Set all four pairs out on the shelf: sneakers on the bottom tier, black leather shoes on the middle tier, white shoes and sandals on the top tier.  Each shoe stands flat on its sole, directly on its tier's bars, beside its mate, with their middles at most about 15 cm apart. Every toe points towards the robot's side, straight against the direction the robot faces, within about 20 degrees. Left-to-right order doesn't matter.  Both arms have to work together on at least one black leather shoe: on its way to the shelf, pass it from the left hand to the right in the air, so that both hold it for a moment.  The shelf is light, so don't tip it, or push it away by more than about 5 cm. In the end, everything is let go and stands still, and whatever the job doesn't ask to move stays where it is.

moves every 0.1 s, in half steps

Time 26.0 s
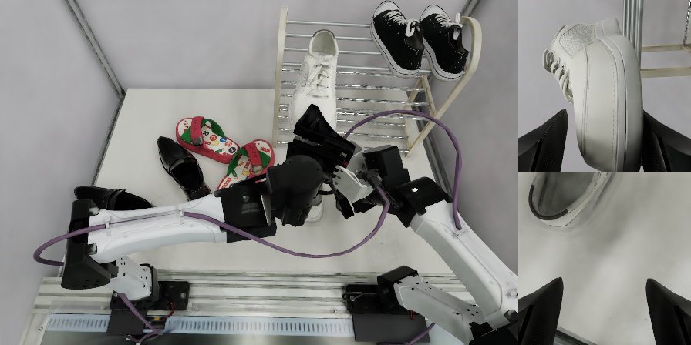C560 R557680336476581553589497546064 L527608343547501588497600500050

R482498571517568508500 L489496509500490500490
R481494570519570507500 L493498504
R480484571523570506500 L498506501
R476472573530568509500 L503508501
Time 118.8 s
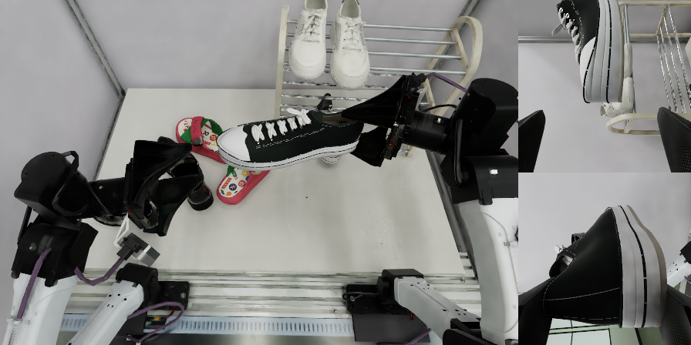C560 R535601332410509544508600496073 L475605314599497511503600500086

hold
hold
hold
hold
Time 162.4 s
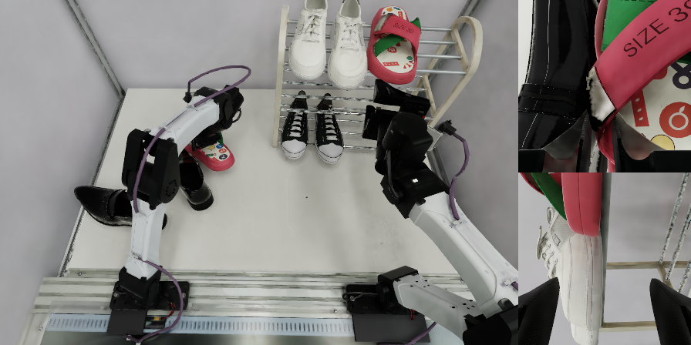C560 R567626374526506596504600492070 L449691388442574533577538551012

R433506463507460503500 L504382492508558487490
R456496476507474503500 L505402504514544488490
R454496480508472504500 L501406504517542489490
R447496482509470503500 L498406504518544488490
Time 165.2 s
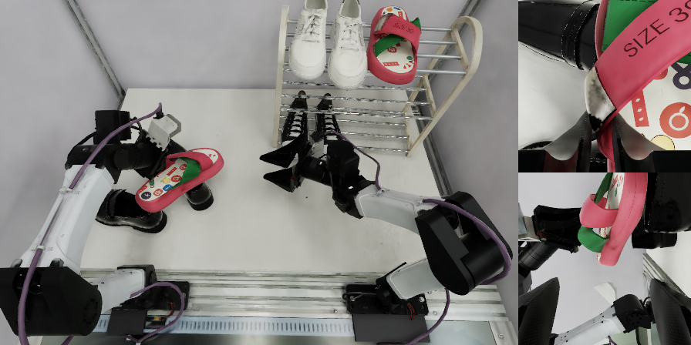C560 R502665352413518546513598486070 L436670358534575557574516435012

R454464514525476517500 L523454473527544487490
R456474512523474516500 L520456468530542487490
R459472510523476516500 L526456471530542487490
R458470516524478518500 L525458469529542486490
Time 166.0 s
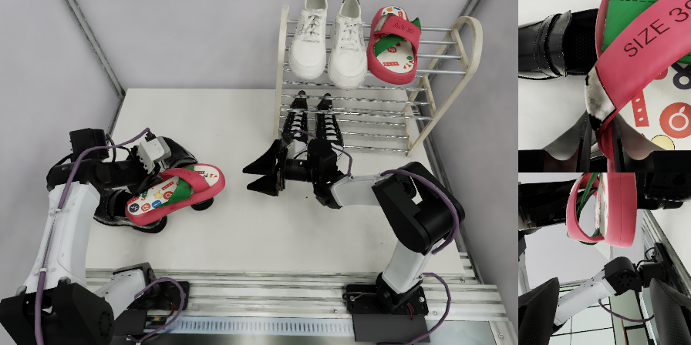C560 R491672348403512520510599490070 L436670349554566552555519419012

R482470527519498511500 L526458488522520490490
R483470528519498511500 L523460487521518488490
R483472528518500512500 L521460488521516488490
R483478528518498512500 L520460487521516488490
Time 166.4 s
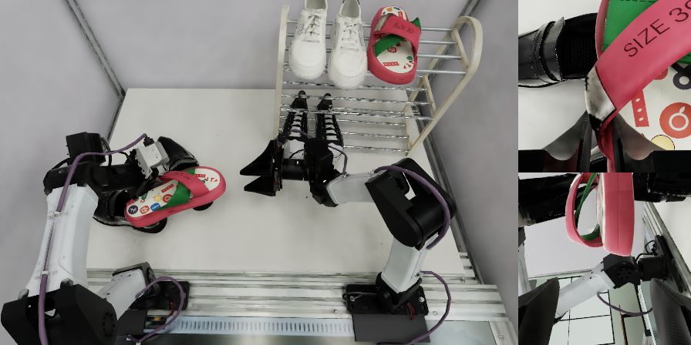C560 R489672347401510513509599492070 L436669347559563551550521416012

R484480527517500511500 L521462488519516490490
R486474530517504511500 L522460493519514490490
R490468533517508511500 L521460496518510491490
R491466534517508511500 L521462498515508490490
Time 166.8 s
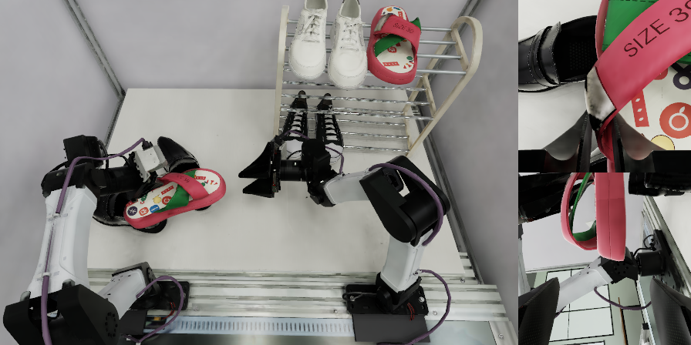C560 R488674346401509510509599493070 L437669346562561550547522415012

R491468534515510509500 L519462500513506491490
R493470536515510509500 L519462500513506491490
R493470536515510509500 L516464499513504494490
R493474533513510508500 L511472502509504496490
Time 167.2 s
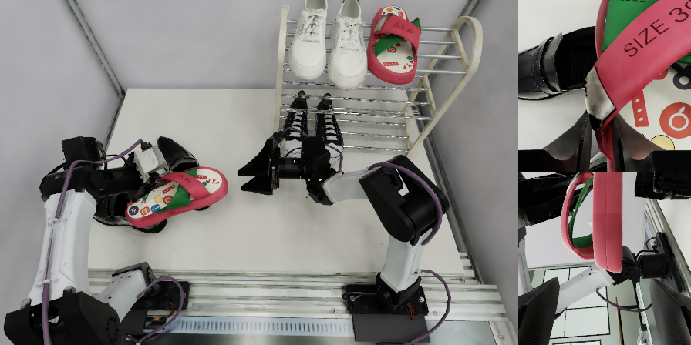C560 R487672347401507510507600496070 L438667345564558551547524415012

R498484526509510506500 L507480503505502497490
R499494517504508502500 L502488506
R502500511 L499492506
R502502506 L499498506
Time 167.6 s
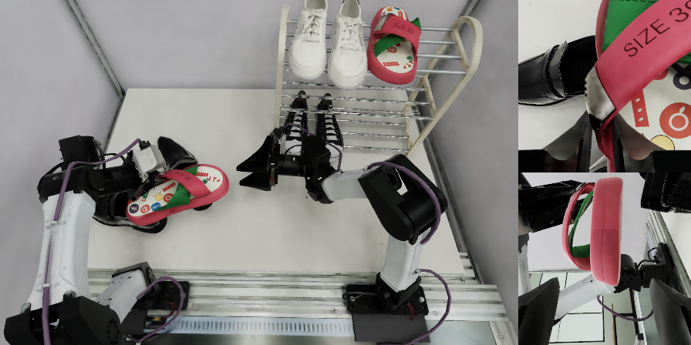C560 R486669349401504513504600500070 L439664346565555552546526415012

hold
hold
hold
hold
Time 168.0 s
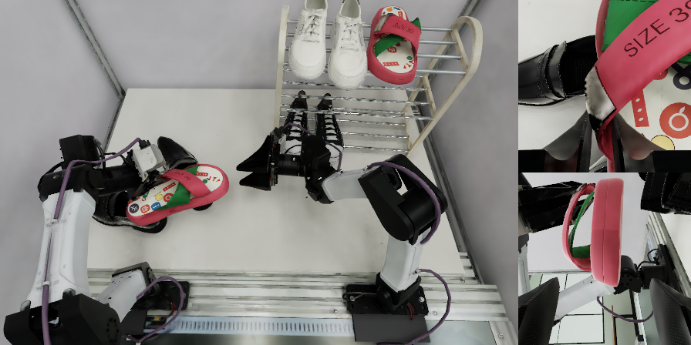C560 R486669349401504513504600500070 L439665346565555552546525415012

hold
R491502497496498498500
R482504495495496496500
R466506489493494493500
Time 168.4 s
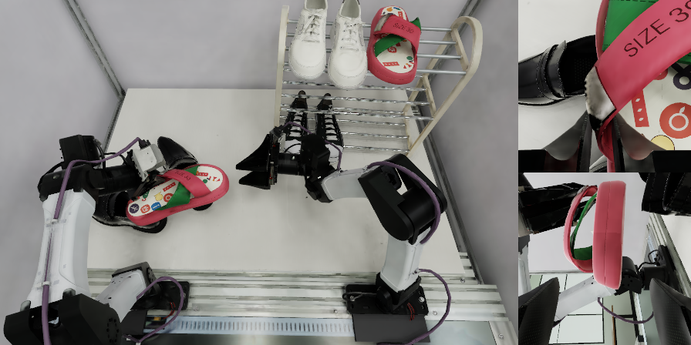C560 R486669350401504513504600500070 L439665346565555552546525415012

R456510484489492490500
R446514476489492490500
R445518474492494491500
R449520481493498493500
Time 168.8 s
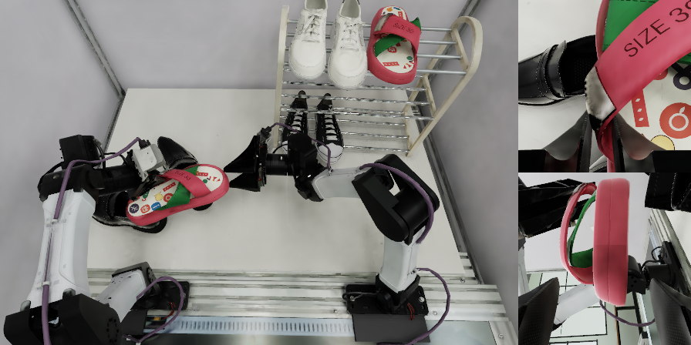C560 R478669347401506509506600498070 L439665346565555552546525415012

R449520488496500493500
R455516494497502495500
R459514496
R476512497498502497460
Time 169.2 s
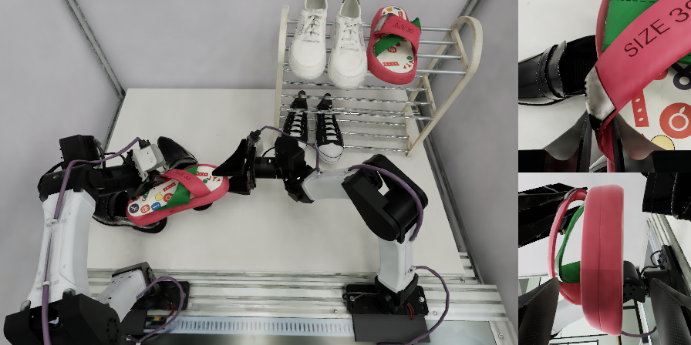C560 R471670346401508509508600497070 L439665346565555552546525415012

R487508499498502497460
R494506499498502497460
R496504498499500498469
R498506497496500498472
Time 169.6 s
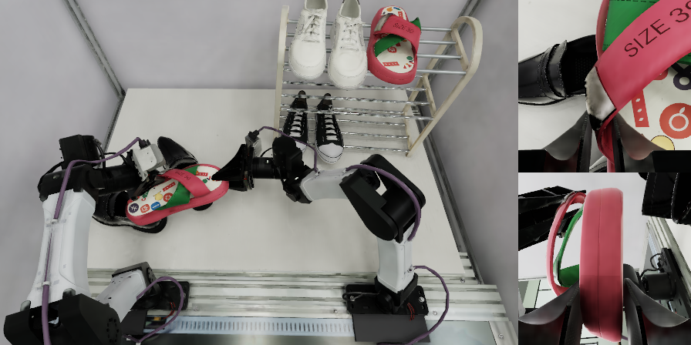C560 R470671346401508509508600497028 L439665346565555552546525415012

R498506497498500497473
R498506497498500497473
R498506497498500497473
R498506497
R498506497
R499504496 L500500500501500502514
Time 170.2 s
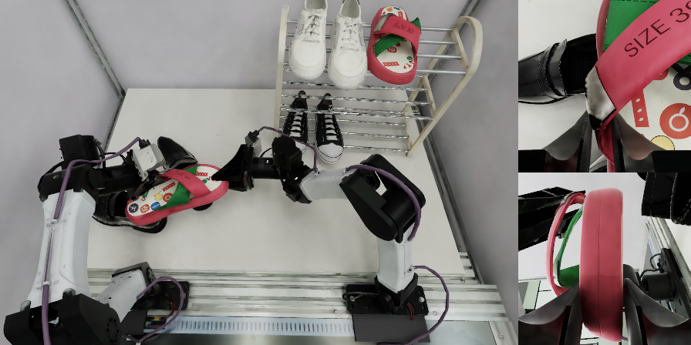C560 R470671346401508510508600496028 L439665346565556552547525415012

R499504496 L500498500501502502514
R499504496 L502498499503502501513
R502492499
R503484501505498508490
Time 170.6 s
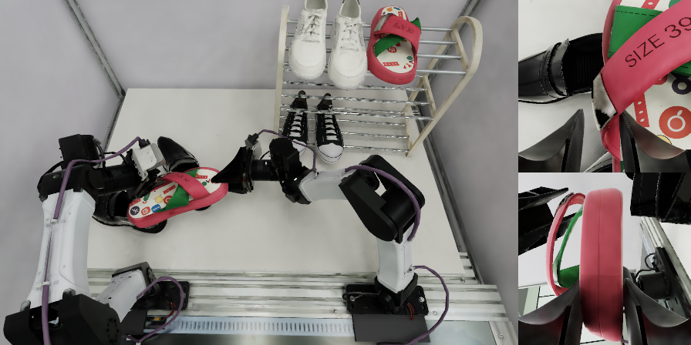C560 R469674346401513510512599493028 L439664346564556553547526415024

R503482501505498508490
R503482501505498508490
R503484501504498507490 L497494495498500501500
R503488498503498505490 L492488491498500504500
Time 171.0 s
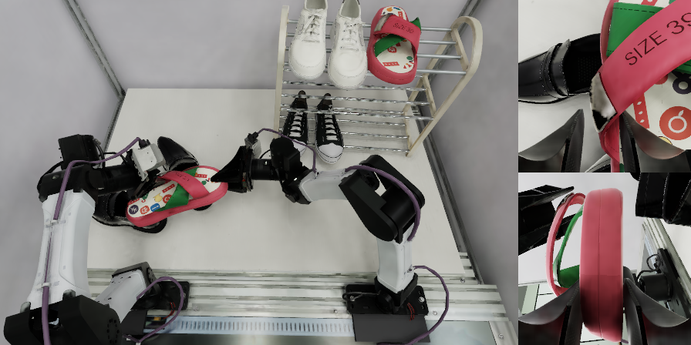C560 R469672346401510510510599496028 L439664346564555553546527415024

R502494496 L483474485494498509500
R501496497 L476466478489496512500
R501502497 L466460477484490515500
R502506496 L456462476479484519500
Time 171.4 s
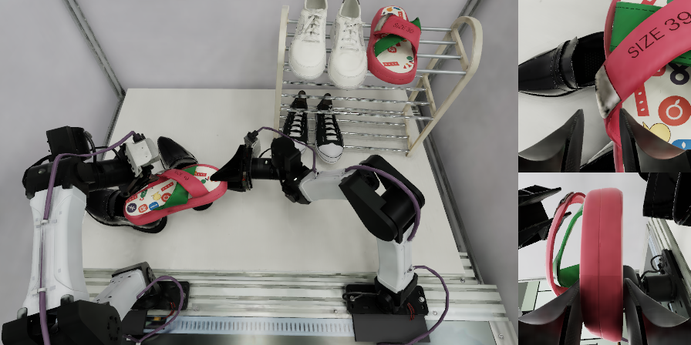C560 R469671346401508510508600497028 L436656345561558553546529416025

R513496498496502498490 L451470494476474518506
R527486501498506497490 L447478506471464514506
R547466505498514497490 L446488523468454506511
R565440512499518498490 L445490536469446501507
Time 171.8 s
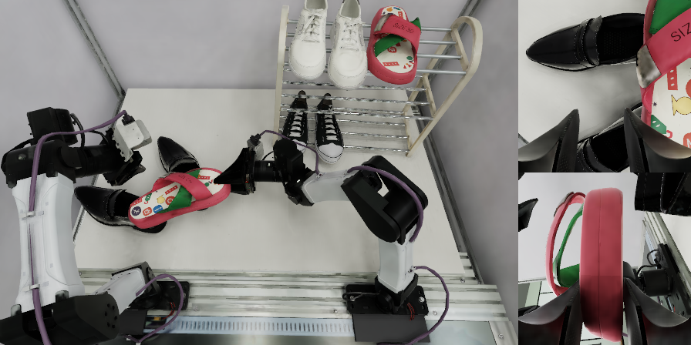C560 R471673345401511510510599494028 L431649347551564557552529420032

R578414516504524502490 L453494538473444499511
R580406519507526503490 L463498539477446498507
R578424516504526502490 L471494536483450499505
R576440514500528500490 L475492538487452499507
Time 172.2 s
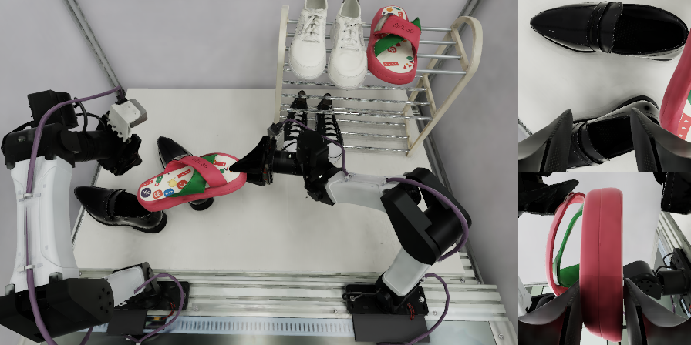C560 R483659346402507519507600497028 L426648353540570559569520430043

R576450514497530499490 L476494540489454498506
R579450515496532498490 L479500540489454498505
R562458514497526499490 L482500531493462500500
R565458515497526499490 L486502530493462500507
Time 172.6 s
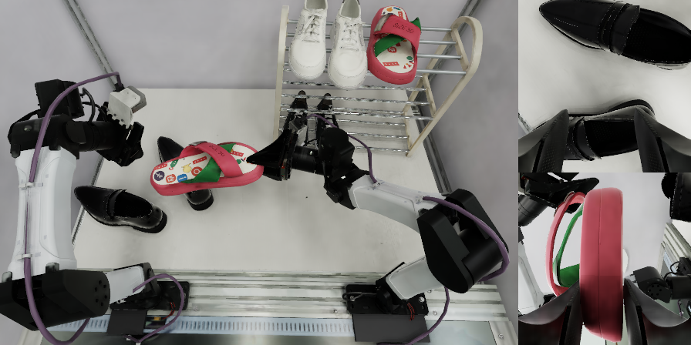C560 R494649347405505530505600499028 L425647357530573562581515443050

R568462513497528499490 L491502530494460502507
R580462512496532501490 L496504534494458502505
R565464512496528501490 L494504530494464502500
R564458510498528504490 L495506529497460502506
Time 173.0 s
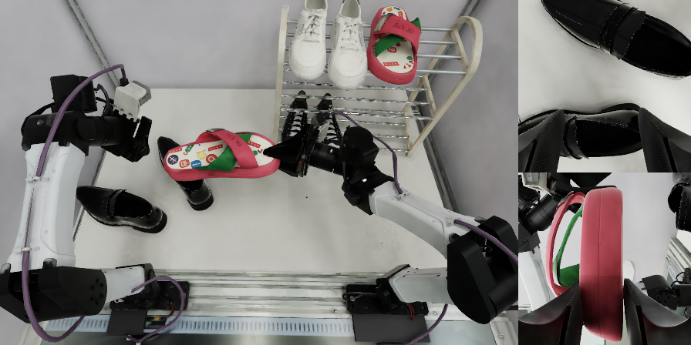C560 R504642347408503540504600501028 L426648360523575562587513453056

R566462509497528502490 L498506530497458502506
R579462511495532503490 L505510530497456502505
R567468511497528502490 L500510526498462501500
R568466508498530504490 L499514527498458501500
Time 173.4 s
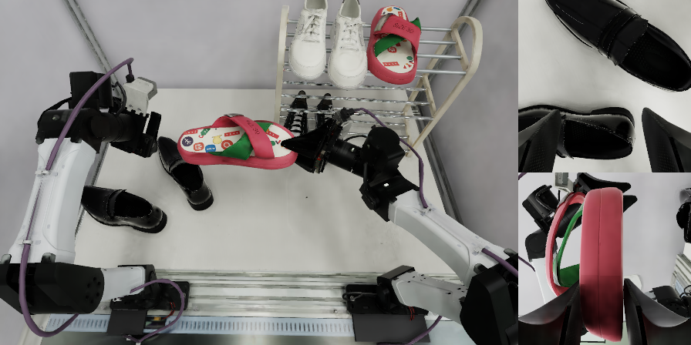C560 R514634347413499550501600504028 L429649362515577562593511464061

R568470505496530505490 L501516528501456502500
R581468507494534506490 L511522528499454503500
R568472508494530506490 L505522526499460503500
R567470507496532508490 L503530522498458501505
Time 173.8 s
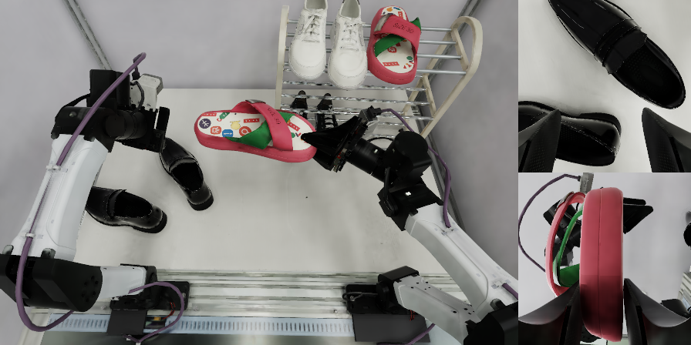C560 R524627346420495559499600506028 L433650364507577563597511477062

R569474507494534506490 L503536519498454501505
R584472507493538507490 L512540518498452501500
R570478509494534506490 L508536516499460503500
R569476507496534508490 L507540517499458503500
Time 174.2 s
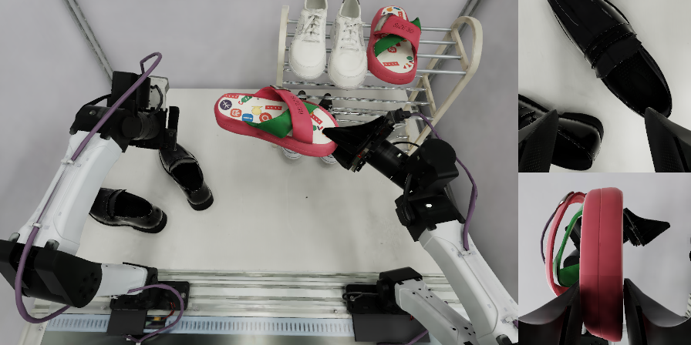C560 R534621345429491569497600509028 L437654366499578563599509490065

R571474506495536511490 L507542517502454503500
R581470507495540511490 L514546517502452503500
R593458503499546513490 L518552517505448504500
R591454500499546513490 L514554517507446503500
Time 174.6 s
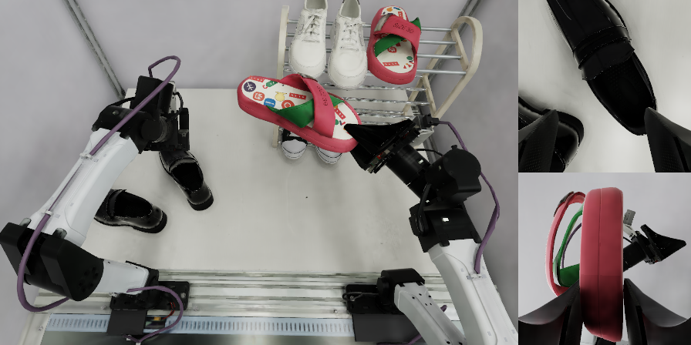C560 R544616343441488580494599511028 L442660367490579561599509505065

R584454500499542513490 L510548515509446503500
R586448496500544514490 L507550514511444502500
R587440491503546515490 L509554513514444503500
R579442489504542514490 L505550511512448504500
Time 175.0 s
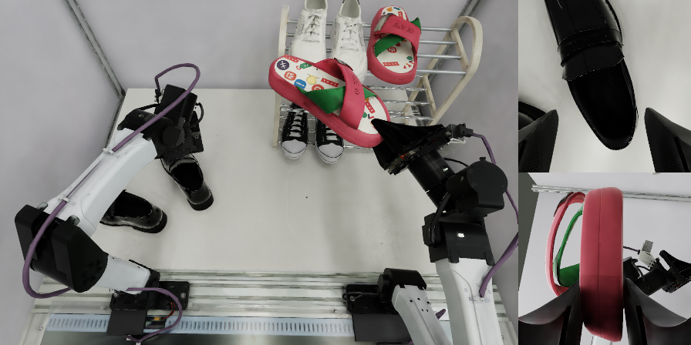C560 R556611342458484589492599513028 L447666367480578559597507524065

R583442484504546514490 L505556511515448505500
R588444481503548512490 L503558512518446505500
R575456487500542512490 L497548509516454506500
R578462484499548510490 L497552509516456506500
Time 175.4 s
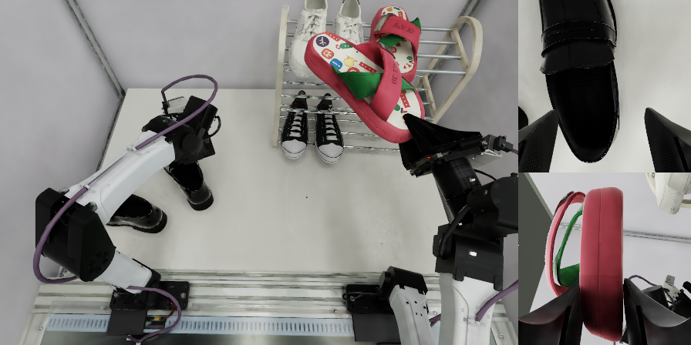C560 R567604338476480595492598519028 L451674368471576557591504541065

R579468479498550511490 L494554509519458507500
R590474477496558508490 L490558507518464510500
R601476475494564506490 L488558503514470510500
R597490477489564505490 L483536507514478510500
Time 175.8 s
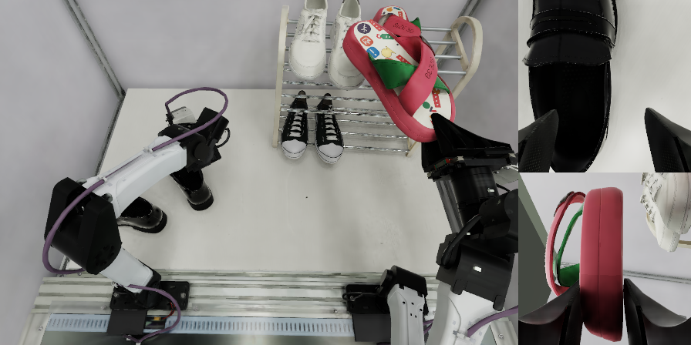C560 R578601335500481598494598519028 L453682367465575556586502551065

R594504479485562503490 L479516509514482510500
R591514478481560500490 L478506507512486511500
R588520478477558498490 L479506504508490512500
R566512480483544497490 L478508500506490513500
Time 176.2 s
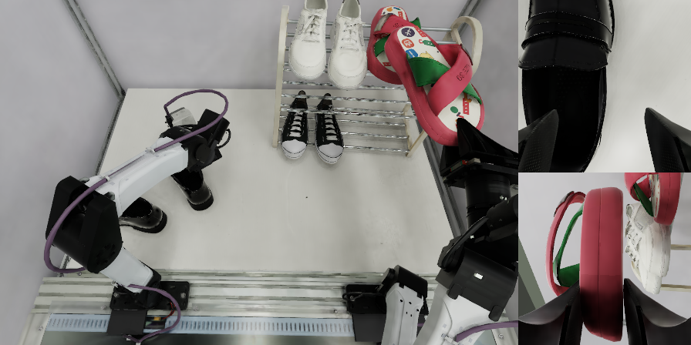C560 R588603333522489597495599512028 L453683368464573557584499554065

R558510479485540495490 L477508498504492514500
R552508480485536495490 L480506499503492512500
R546502482488532496490 L484502501502494511500
R547496484489532495490 L489500502503496508500
